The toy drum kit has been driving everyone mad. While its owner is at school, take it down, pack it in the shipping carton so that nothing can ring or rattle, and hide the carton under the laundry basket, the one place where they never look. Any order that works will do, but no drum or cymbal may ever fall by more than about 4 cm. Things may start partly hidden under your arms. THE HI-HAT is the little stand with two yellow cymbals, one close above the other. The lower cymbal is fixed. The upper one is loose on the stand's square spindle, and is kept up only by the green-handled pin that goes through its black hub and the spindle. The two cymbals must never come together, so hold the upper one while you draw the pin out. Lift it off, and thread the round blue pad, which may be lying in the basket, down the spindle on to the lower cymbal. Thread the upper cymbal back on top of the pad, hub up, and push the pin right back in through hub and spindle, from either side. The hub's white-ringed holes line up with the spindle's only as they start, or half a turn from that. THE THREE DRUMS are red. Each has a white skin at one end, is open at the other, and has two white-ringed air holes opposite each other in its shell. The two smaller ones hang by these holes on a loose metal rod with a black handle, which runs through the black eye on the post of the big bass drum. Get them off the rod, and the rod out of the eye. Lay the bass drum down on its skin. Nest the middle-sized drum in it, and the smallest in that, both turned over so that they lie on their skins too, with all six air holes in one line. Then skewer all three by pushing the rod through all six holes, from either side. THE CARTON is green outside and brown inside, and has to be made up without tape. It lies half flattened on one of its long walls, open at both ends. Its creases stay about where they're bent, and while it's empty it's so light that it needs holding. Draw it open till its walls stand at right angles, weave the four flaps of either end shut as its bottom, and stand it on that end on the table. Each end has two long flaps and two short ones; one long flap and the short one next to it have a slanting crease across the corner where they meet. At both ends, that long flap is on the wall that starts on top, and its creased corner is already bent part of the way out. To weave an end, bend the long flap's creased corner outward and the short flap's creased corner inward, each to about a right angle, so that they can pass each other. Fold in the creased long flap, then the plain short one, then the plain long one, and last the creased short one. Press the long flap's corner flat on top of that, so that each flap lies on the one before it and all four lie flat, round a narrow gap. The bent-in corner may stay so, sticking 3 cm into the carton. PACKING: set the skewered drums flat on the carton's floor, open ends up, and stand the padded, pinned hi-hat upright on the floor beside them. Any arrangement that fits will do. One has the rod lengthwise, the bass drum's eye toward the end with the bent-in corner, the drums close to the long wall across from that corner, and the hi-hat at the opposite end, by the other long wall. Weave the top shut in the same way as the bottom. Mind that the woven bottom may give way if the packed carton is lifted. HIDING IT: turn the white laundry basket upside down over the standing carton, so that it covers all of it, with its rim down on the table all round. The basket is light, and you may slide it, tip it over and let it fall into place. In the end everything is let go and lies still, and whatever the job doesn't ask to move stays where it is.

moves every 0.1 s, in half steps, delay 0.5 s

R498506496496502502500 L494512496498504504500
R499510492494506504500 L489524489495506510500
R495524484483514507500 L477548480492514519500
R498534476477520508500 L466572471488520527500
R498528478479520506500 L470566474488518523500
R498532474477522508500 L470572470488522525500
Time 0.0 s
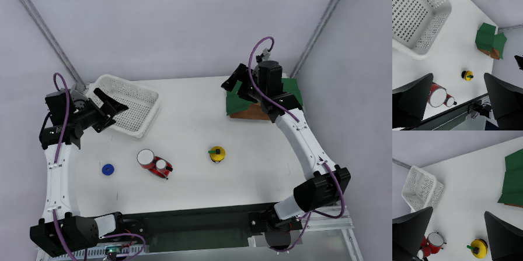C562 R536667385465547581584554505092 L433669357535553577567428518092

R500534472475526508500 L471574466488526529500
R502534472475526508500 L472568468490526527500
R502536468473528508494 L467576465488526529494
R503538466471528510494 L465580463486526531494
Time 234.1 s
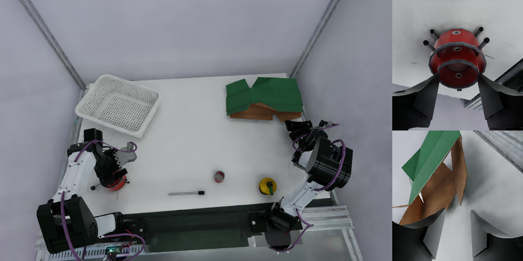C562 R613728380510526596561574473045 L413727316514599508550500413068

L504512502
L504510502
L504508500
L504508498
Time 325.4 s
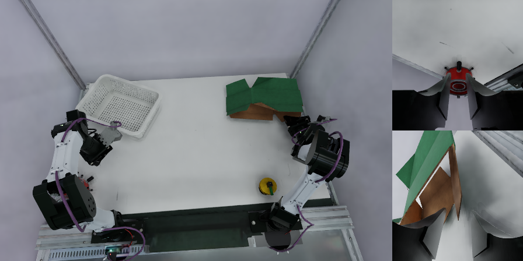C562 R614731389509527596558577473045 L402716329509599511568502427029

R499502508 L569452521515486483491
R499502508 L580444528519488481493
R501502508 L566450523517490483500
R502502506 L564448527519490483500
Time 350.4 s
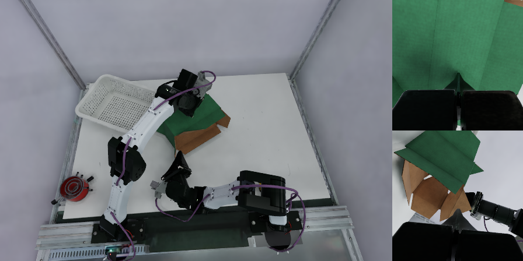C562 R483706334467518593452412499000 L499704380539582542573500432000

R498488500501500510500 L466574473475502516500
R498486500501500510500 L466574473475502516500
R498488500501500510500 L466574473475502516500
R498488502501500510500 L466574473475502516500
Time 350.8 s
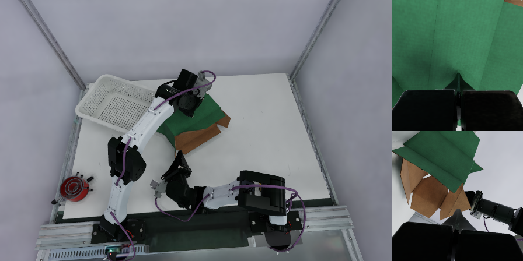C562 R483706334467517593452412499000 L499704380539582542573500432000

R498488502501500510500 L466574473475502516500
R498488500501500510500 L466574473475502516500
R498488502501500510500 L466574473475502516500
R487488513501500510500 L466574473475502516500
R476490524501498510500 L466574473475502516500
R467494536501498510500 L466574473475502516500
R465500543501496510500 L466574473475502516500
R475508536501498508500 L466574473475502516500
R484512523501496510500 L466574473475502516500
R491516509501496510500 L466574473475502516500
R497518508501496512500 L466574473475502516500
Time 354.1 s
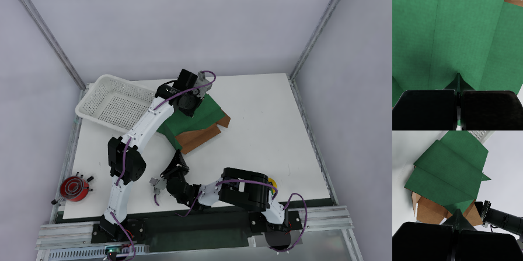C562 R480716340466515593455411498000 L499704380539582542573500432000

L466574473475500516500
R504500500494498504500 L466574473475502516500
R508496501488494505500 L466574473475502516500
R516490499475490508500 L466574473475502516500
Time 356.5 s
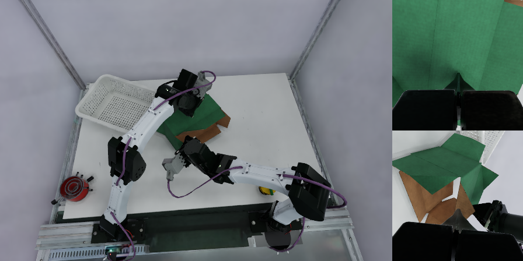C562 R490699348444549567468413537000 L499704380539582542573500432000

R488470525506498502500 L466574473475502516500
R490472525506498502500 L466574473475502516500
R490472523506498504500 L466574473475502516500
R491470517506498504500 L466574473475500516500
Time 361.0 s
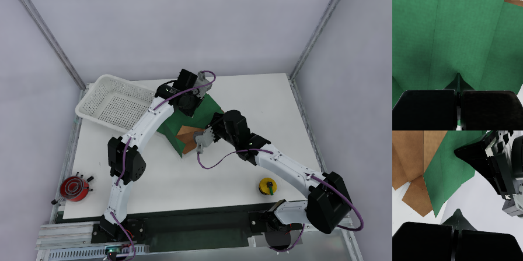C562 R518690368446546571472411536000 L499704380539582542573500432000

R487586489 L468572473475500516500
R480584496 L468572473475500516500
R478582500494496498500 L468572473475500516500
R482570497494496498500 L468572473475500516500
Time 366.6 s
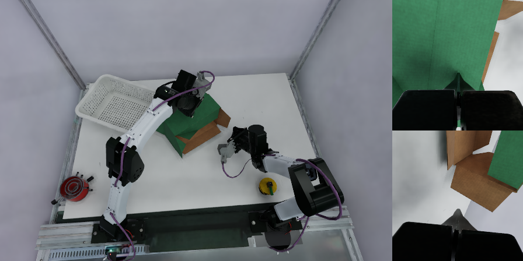C562 R543723372446549569471413539000 L500704380541580543573500431000

R457514461 L457572465472500520500
R456512452 L457572465472500520500
R458512451496506502500 L457572465472500520500
R461508453496510502500 L459572465472500520500
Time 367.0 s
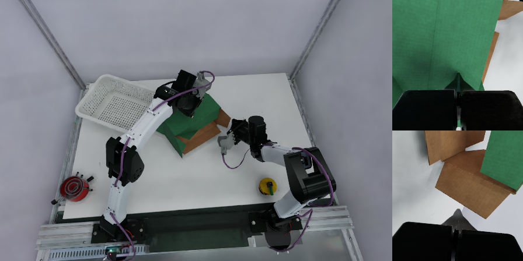C562 R541722381444547568470412536000 L500704380541580543573500431000

R462500467500512502500 L457572465472500520500
R463494481502512502500 L457572465472500520500
R479492490502512504500 L457572465472500520500
R484492505502510504500 L457572465472500520500
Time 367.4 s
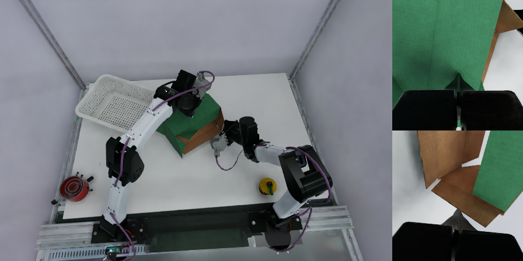C562 R532723378442549565467413535000 L500704380541580543573500431000

R487492517502510504500 L457572465472500520500
R484492523502510502500 L457572465472500520500
R486492521504508502500 L459572465472500520500
R493492517502508502500 L457572465472500520500
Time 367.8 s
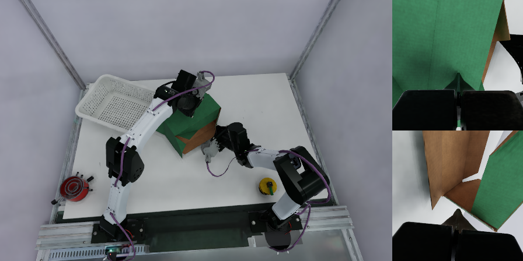C562 R523724372442550564466413537000 L500704380541580543573500431000

R495492516502508502500 L457572465472500520500
R495492516502506502500 L457572465472500520500
R495492518502506502500 L457572465472500520500
R495494516502506502500 L457572465472500520500
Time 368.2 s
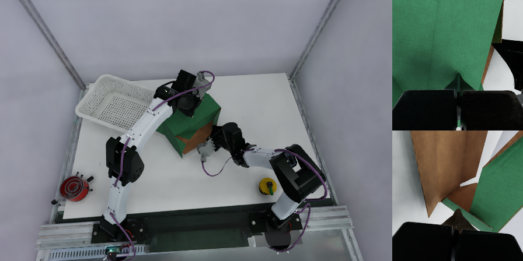C562 R519724373443550565467413537000 L500704380541580543573500431000

R499494512502506502500 L457572465472500520500
R503494508502506502500 L457572465472500520500
R506494504 L457572465472500520500
R506494504 L457572465472500520500
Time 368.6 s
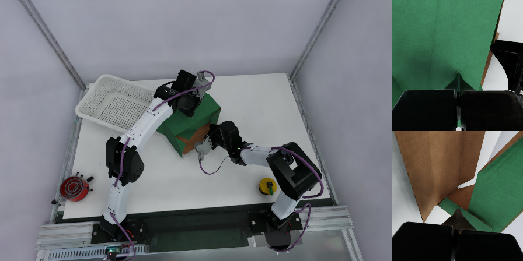C562 R517724375443549566467413537000 L500704380541580543573500431000

R506494504 L457572465472500520500
R506494504 L459572465472500520500
R506494504 L459572465472500520500
R506494504 L457572465472500520500
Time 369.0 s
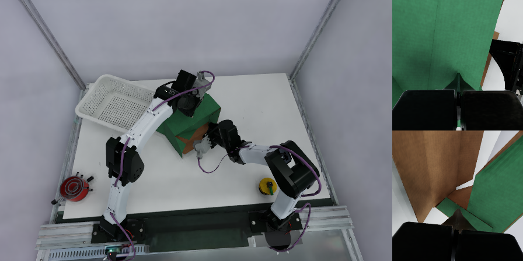C562 R516724376443549566468413537000 L500704380541580543573500431000

R504494504 L457572465472500520500
R504494504 L457572465472500520500
R502494502 L457572465472500520500
R502494502 L457572465472500520500
R502494502 L457572465472500520500
R500494502 L457572465472500520500
R500494502 L457572465472500520500
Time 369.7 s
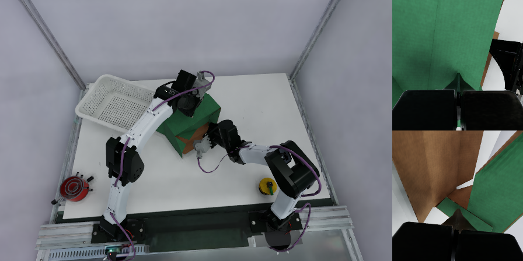C562 R516724376444549566469413538000 L500704380541580543573500431000

R500494502 L457572465472500520500
R500494502 L459572465472500520500
R500494502 L457572465472500520500
R500494502 L457572465472500520500
R500494502 L457572465472500520500
R500494502 L457572465472500520500
R500496502 L457572465472500520500
R500496502 L457572465472500520500
R500494502 L457572465472500520500
R500496502 L457572465472500520500
R506496480 L457572465472500520500
R513494459 L457572465472500520500
R511500431 L457572465472500520500
R509506406498498500500 L457572465472500520500
R505512402 L457572465472500520500
R495524407 L459572465472500520500
R491536411 L457572465472500520500
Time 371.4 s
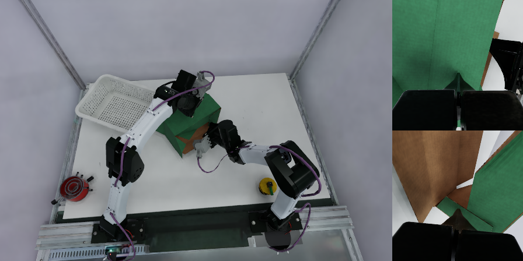C562 R516724376444549567469413538000 L500704380541580543573500431000

R485544413496506498500 L457572465472500520500
R497536440496506498500 L457572465472500520500
R496544452496508498500 L459572465472500520500
R491554457496510498500 L457572465472500520500
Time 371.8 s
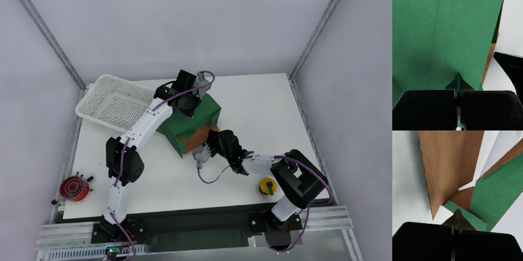C562 R515723364442547566469412535000 L500704380541580543573500431000

R484572449494508496500 L457572465472500520500
R467584459492506493500 L457572465472500520500
R463578489494508494500 L457572465472500520500
R477552508498510498500 L457572465472500520500
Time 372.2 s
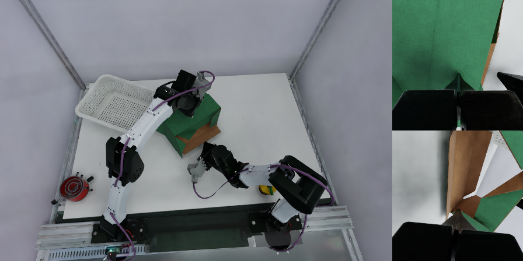C562 R509726352440547565468411534000 L500704380541580543573500431000

R476520530502508500500 L457572465472500520500
R479496539502506502500 L459572465472500520500
R483478535 L457572465472500520500
R496474522 L457572465472500520500
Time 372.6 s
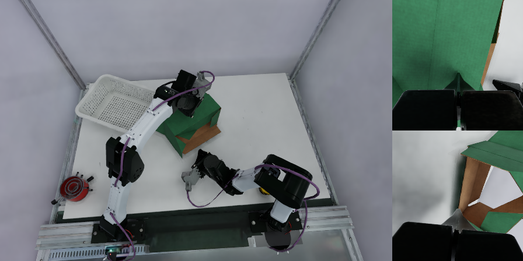C562 R502734346440548564468412536000 L500704380541580543573500431000

R509474517497502492500 L457572465472500520500
R506460521496500494500 L457572465472500520500
R498456530 L457572465472500520500
R493458534 L459572465472500520500
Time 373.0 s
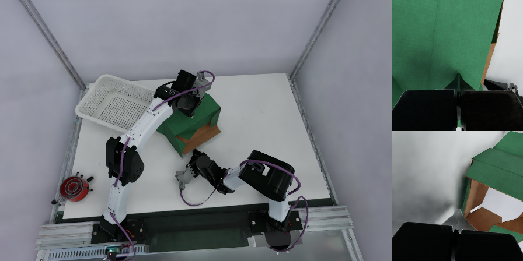C562 R496736349441546566470411535000 L500704380541580543573500431000

R494468530 L457572465472500520500
R496476524 L457572465472500520500
R498480520 L457572465472500520500
R498482522 L457572465472500520500
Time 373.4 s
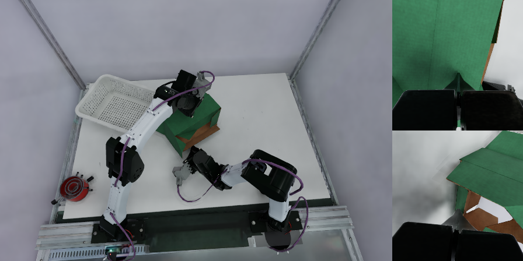C562 R495733352442548566469412537000 L500704380541580543573500431000

R496484522 L457572465472500520500
R496484526 L457572465472500520500
R494484526 L459572465472500520500
R496486522 L459572465472500520500
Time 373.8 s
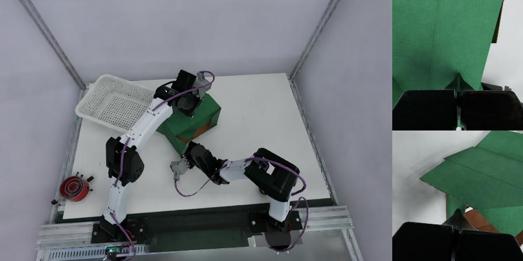C562 R493730356443548566470412538000 L500704380541580543573500431000

R499492516 L459572465472500520500
R503498512 L459572463472498520500
R503500510 L459572463472498520500
R503498510 L459572463472498520500
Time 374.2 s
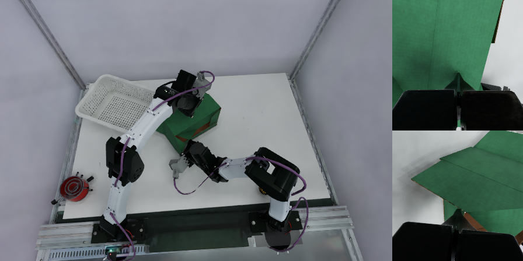C562 R492729357443549566470413538000 L500704380541580543572500431000

R503498510 L461572463472498520500
R503500510 L459572463472498520500
R503498510 L459572463472498520500
R503498510 L459572463472498520500
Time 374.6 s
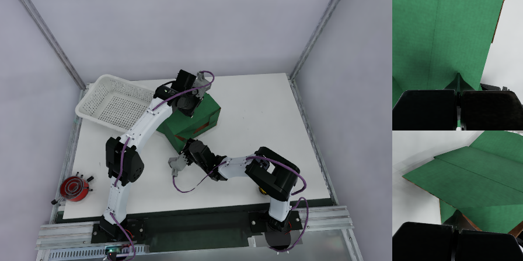C562 R491728358442548566470412538000 L499704380541580543572500431000

R503500510 L459572463472498520500
R503500510 L459572463472498520500
R503498510 L461572463472498520500
R503498510 L459572463472498520500
R503500510 L459572463472498520500
R503500510 L459572463472498520500
R503500510 L459572463472498520500
R503498510 L459572463472498520500
R503498510 L459572463472498520500
R503500510 L459572463472498520500
R503500510 L461572463472498520500
R503500510 L459572463472498520500
R503500510 L459572463472498520500
R503500510 L461572463472498520500
R503500508 L461572463472498520500
R504500504 L461572463472500520500
L461572463471500518500
R502504498 L461572463471500518500
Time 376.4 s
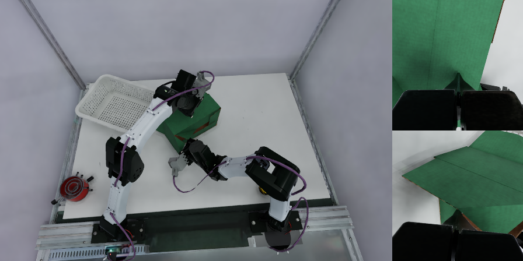C562 R491727359442548566470412537000 L499704380541580543572500431000

R502504498 L461572463473500518500
R510502479498502498500 L459572463472498520500
R519502459498504498500 L459572463472498520500
R517504431 L461572463472498520500
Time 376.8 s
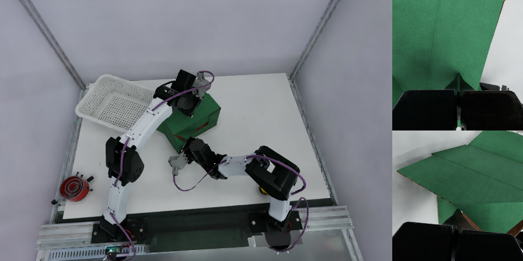C562 R491727360442548566469412536000 L499704380541580543572500431000

R519508405498506498500 L461572463470500520500
R510508392 L461572463471500518500
R496506395496506504500 L461572463473500518500
R491508407496510504500 L461572463472500520500
R487510411496512504500 L461572463472498520500
R472512422496512502500 L461572463472498520500
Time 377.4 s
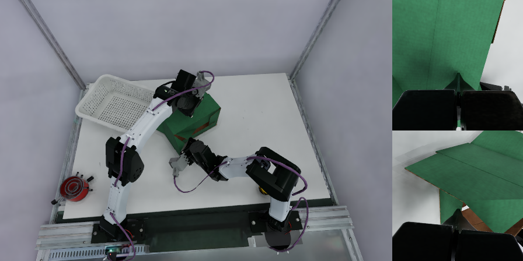C562 R492727357444548567468412536000 L499704380541580543572500431000

R459514435494512500500 L461572463471500518500
R467516459494512498500 L461572463473500518500
R470522498494510496500 L461572463472500520500
R480528527495510492500 L461572463472498520500
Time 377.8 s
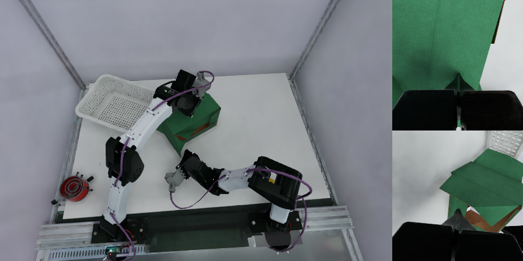C562 R487727342442547566468412535000 L499704380541580543572500431000

R495528536495508490500 L461572463472498520500
R514528533495506490500 L461572463472500520500
R544528523495502490500 L461572463473500518500
R555528520495498490500 L461572463471500518500
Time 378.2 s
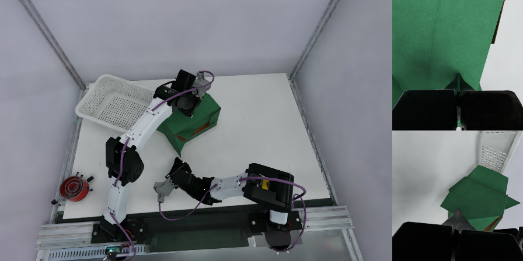C562 R477725334440544567472410534000 L499704380541580543572500431000

R565526521495496490500 L461572463473500518500
R571520521495496492500 L461572463472498520500
R558504529 L459572463472498520500
R548496534 L461572463472498520500
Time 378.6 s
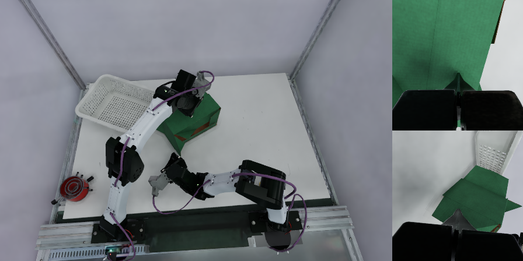C562 R474725340443544569474410535000 L499704380541580543572500431000

R534496525 L461572463473500518500
R525500520 L461572463470500520500
R519500517 L461572463472500520500
R515498519 L461572463472498520500
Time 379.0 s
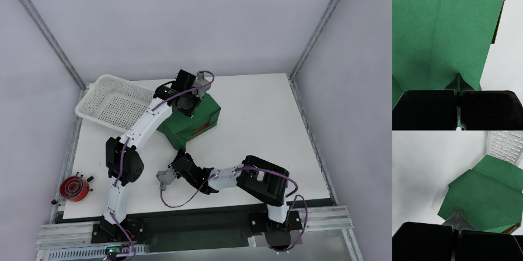C562 R482729346445548568469412537000 L499704380541580543572500431000

R512498521 L461572463470500520500
R507498517 L461572463470500520500
R501500514 L461572463473500518500
R499504512 L461572463473500518500
